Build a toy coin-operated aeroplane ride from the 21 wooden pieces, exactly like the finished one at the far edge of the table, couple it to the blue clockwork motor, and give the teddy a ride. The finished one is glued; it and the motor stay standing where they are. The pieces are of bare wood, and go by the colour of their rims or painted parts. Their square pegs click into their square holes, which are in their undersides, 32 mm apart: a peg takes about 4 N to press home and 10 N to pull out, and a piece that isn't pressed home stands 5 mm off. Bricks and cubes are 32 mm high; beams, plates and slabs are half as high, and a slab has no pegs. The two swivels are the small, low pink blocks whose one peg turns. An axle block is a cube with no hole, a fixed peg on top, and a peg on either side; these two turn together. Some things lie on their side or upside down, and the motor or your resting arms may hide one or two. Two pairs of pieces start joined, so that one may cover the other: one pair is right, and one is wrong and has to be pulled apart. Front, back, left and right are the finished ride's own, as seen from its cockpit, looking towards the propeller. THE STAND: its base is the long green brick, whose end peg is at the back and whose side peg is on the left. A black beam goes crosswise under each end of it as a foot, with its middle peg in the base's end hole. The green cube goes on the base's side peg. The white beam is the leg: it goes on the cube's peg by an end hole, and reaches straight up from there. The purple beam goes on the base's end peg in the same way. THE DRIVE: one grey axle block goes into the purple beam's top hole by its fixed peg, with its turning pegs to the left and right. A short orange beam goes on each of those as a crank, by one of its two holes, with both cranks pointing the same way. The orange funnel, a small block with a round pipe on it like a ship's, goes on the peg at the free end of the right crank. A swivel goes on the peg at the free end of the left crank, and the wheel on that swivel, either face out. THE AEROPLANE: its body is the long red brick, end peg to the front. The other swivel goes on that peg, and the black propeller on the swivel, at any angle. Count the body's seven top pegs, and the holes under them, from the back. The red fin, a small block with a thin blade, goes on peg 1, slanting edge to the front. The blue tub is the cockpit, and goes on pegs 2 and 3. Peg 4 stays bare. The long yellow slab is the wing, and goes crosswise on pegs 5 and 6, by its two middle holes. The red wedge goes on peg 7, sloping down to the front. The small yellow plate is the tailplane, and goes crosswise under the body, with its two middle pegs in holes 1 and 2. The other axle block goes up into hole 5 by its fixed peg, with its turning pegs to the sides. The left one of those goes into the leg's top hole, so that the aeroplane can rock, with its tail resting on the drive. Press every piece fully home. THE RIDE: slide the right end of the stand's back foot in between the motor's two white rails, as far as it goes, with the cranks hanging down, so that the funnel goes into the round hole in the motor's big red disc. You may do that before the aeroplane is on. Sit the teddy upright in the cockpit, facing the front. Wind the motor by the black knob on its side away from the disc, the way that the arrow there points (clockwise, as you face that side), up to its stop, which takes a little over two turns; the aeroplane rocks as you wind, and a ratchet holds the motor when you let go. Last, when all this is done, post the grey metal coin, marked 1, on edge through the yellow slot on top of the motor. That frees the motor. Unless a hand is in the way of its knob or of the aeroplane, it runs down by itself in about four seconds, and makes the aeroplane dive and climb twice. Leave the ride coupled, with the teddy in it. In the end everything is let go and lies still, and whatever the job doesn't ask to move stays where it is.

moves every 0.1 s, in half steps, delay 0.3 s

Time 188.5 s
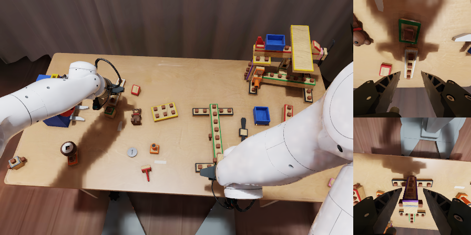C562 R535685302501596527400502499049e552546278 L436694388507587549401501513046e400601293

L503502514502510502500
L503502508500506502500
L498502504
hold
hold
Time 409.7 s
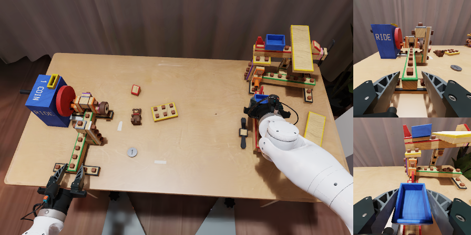C562 R575683371511550586599499488051e597616249 L412696312507526596600500492049e386627194

R445492513502494500490
R447494512502494500490
R437494513500492500490
R423492514500490500490
R447492510502494500490
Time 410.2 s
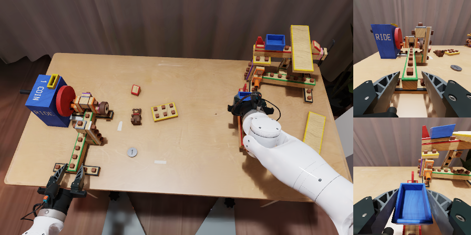C562 R561682373506550586600500493051e593620253 L412696312507526596600500492049e386627194

R445492511502494500490e479520514
R439494513500494500490e473524518
R423494514500492502490
R447496510
R447494512500494500490
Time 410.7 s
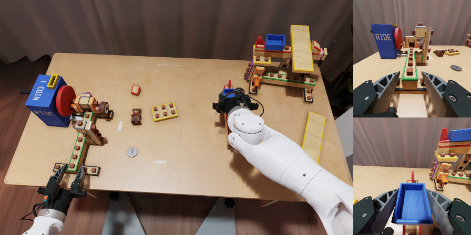C562 R546681376501550587600499499051e589623258 L412696312507526596600500492049e386627194

R439494513500492500490
R425490516502492500490
R447492510
R447494510500494500490
R439494513500492500490
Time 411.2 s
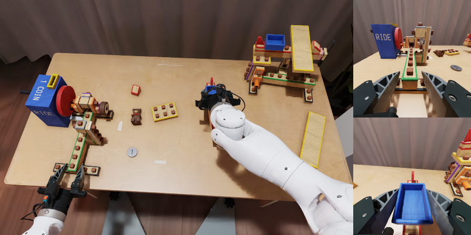C562 R530680379495550586600500506051e582627264 L412696312507526596600500492049e386627194

R425490516500490500490
R445492511500494500490e467516515
R447492512502494500490e465518513
R437496513500494502490
R421496513500492502490
